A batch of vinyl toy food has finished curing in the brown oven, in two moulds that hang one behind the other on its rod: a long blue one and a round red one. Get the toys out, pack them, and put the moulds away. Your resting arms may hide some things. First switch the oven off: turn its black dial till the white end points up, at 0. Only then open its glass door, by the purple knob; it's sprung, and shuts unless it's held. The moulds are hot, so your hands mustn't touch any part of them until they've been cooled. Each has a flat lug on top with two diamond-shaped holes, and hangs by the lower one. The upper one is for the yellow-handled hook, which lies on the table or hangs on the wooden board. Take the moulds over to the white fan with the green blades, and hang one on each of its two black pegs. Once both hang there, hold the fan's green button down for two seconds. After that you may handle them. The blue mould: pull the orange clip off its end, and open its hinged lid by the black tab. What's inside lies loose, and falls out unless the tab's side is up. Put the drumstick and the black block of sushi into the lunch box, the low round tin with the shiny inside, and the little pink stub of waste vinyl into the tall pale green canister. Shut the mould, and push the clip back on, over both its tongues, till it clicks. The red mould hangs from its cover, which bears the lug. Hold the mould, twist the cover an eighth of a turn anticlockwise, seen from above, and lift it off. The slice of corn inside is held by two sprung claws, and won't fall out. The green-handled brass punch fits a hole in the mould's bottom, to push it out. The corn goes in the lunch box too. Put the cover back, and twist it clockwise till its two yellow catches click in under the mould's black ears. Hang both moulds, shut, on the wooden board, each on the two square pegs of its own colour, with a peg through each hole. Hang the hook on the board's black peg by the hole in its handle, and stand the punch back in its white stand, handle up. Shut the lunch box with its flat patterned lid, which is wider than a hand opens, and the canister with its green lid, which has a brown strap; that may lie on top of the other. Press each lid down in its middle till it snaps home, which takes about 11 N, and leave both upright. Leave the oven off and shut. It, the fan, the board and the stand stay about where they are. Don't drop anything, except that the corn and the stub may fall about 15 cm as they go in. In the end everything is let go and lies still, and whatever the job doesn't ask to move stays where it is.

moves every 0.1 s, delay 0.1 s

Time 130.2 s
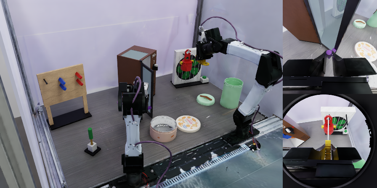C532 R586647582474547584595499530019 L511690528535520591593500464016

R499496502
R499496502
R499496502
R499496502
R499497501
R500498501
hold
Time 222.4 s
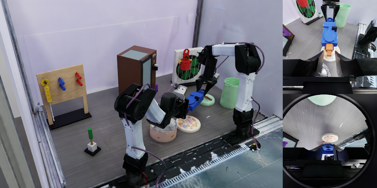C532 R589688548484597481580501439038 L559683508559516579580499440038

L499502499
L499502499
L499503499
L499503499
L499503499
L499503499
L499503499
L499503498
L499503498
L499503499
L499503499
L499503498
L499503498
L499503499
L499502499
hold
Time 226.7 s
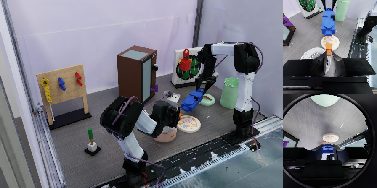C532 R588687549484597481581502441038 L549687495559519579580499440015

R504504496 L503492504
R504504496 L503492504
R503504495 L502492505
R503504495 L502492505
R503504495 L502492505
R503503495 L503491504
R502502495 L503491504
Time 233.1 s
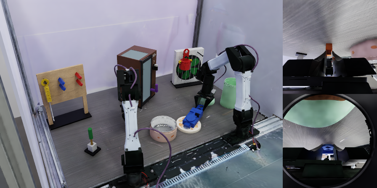C532 R589713545484595475584500446038 L489710501503598481600499510015

L499499502
L499499502
L499499502
L499499502501500501525
L499499502501500501525
L499499502501500501523
L499499503
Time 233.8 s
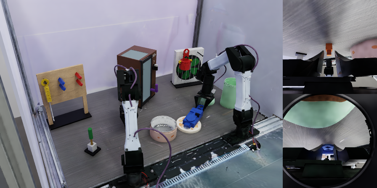C532 R589713545484596475584500446038 L489710501503598481600499510038

L499499503
L499499503
L500499502
L502487499500501500500
L503475496498501500500
L508461496499502499500
L512450496500503498500
L525448498504505497500
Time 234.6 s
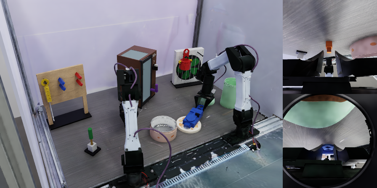C532 R589713545484596475584500446038 L489706501503598481600499510039

L537451497507508496500
L555458497511512494500
L567463498514514493500
L572465502518514492500
L573469504519514492500
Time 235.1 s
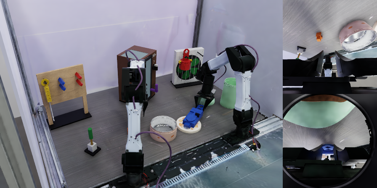C532 R589713545484596475584500446038 L504689501504600494600496495039

L571478512522513493500
L568485520525512494500
L571492529529510492500
L574495536533510491500
L577498543537509489500
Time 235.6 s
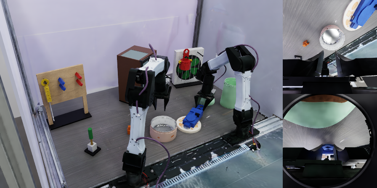C532 R589713545484596476584500446038 L531681503513597519596493473039

L580498548540508487500
L580502549540508487500
L581504550541509487500
L579502546540509487500
L577501541538509487500
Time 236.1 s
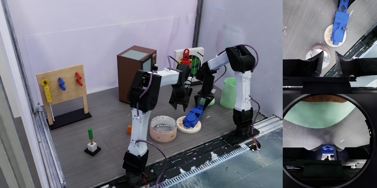C532 R589713545484596476584500446038 L557686511528582550590496456039

L566500536531507488500
L555503532524506490500
L536508522514504494500
L522511513507503498500
L512510507504503500500
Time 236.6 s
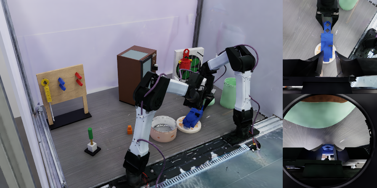C532 R589713545484596476584500446038 L576689518541563566585498448039

L509509505503502500500
L509507505503502500500
L509507504503502500500
L509508504503502500500
L508508504503502500500
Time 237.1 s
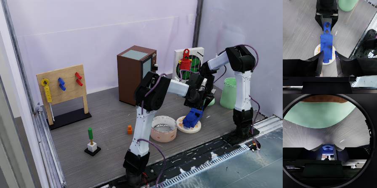C532 R589713545484596476584500446038 L577689519542562566585498448039

L507507503
L505505502
L503500502
L501497502
L499498501
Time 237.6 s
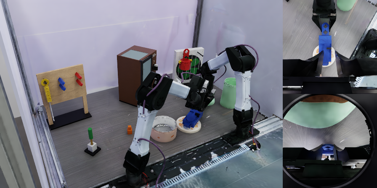C532 R589713545484596476584501446038 L579692520543561566584499446039

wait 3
L500501502
L500502505500500498500
L502507507501500498500
L503512509502501498500
L504518508
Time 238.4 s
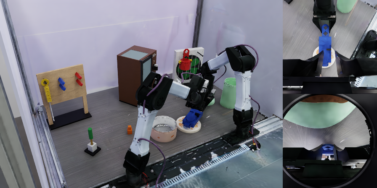C532 R589713545484596476584501446038 L580692520544559567584500446039

L503521508
L503519507
L503516506500501499500
L501513505499500499500
L500511504498500500500
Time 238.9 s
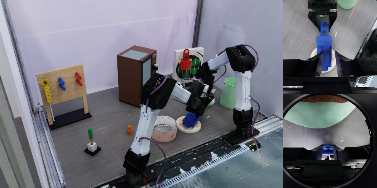C532 R589713545484596476584501446038 L581699522544560567584500445039

L499507502
L500504502
L500501502
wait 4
L500501502
L500500502
hold
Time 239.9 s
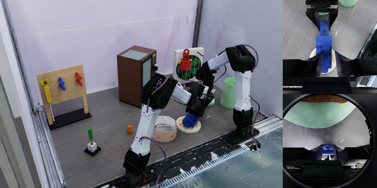C532 R589713545484596476584501446038 L581701522543560567584500445039

hold
hold
L500501500500500500461
L500501500500500500461
L501501499500500500473
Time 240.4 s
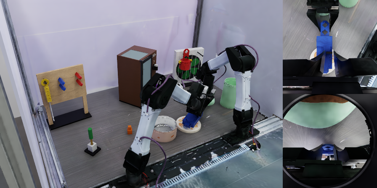C532 R589713545484596476584501446038 L581701523543560567584500445024

L500502498499500500479
L500501498499500500479
L500501498499500500479
L504495494494502491490
L509489491488504481490
L507482490480506469490
L506477489473508459490
R501499498 L502476490470509455490
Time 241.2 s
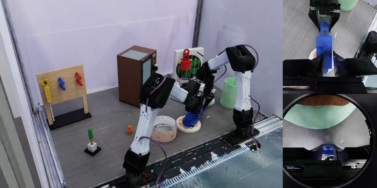C532 R589713546484596477584501446038 L580699524552559562582484446022

R501500498 L500476491470509454490
R500499498 L497475492472509455490
L495473494475510456490
L492477496477509459490
L489481498479508461490
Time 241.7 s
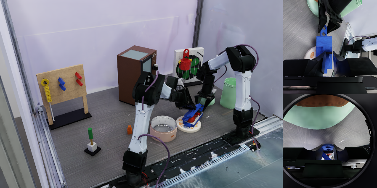C532 R590713546484596476584500445038 L574694528578544544561431460022

L490492499484504473490
L490503500489501484490
L495502497495501493519
L498501496499501497519
L493495502501500501518
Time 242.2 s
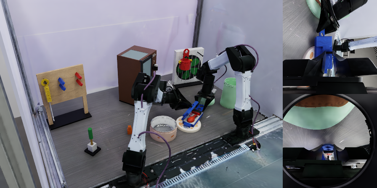C532 R590713546484596476583500445038 L570694531588529537540412474029

L489489508504499504500
L487495507507499515540
L489498506512499526540
L492499500522500542536
L493496494529501554510
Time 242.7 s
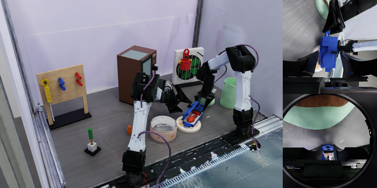C532 R590713546484596476583500445038 L566698533583540540552418476079

L499483492535502558506
L500478493536502559500
L500479496534501554500
L500480499533500550500
L501491498526501537500
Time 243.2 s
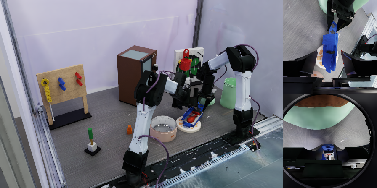C532 R590713546484596476583500445038 L572697528552566554584473452086

L503499496521503525500
L493500505512504511500
L482503513505505501500
L473496521503504498500
L469488526503504497500
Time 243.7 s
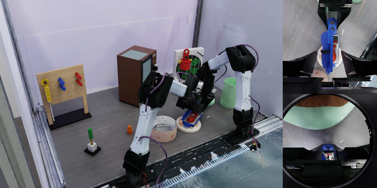C532 R590713546484596476583500445038 L572699527540568561584500446086

L472487524504504499500
L476486522505505499500
L477486522505505500500
L475487522505504500500
L474486517503503502500
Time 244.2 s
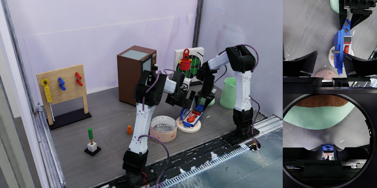C532 R590713546484596476583500445038 L559699536541567561584498446086

L473485511500502503500
L484473492495500507500
L494463476490497511500
L510457460489497512467
L521455449490496512467
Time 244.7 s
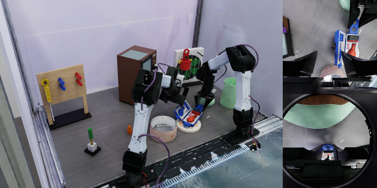C532 R589713545483596476584501445038 L552695537536574557586499448082

L531471436487498512476
L533485431485498512500
L522497440480499514500
L511507449475499516500
L507514474481500512500
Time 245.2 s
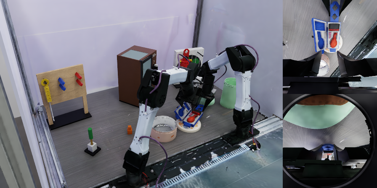C532 R590713545484596476584500445038 L567688517527587542584500445054

L504522489487500508500
L500515491492501505500
L501501495497501502500
L502490498
L503488498
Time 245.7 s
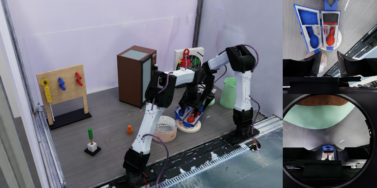C532 R590713545484596476584500445038 L568696514518594529584500446054

L502490497
L502491497
L501492498
L501493499
L501494499
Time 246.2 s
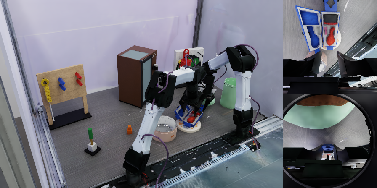C532 R590713545484596476584500445038 L568695514518594529584500446054

L501494499
L501494500
L501495500
L501495500
L501495500
L501495500
L501495500
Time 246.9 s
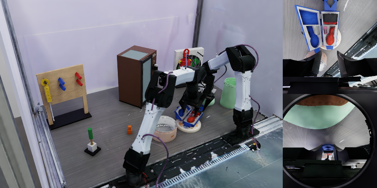C532 R590713545484596476584500445038 L568694513518594528584500446054

L500497501
hold
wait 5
L503506504501500499500
L506510508501501497500
L509520510
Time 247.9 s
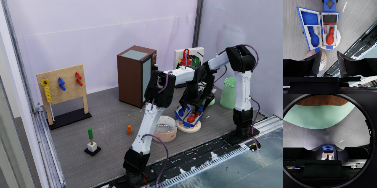C532 R590713545484596476584500445038 L569693513519594529584500445054

L509530511
L508540508497501500500
L505551505495501502500
L502555501494501504500
L499553498494501504500
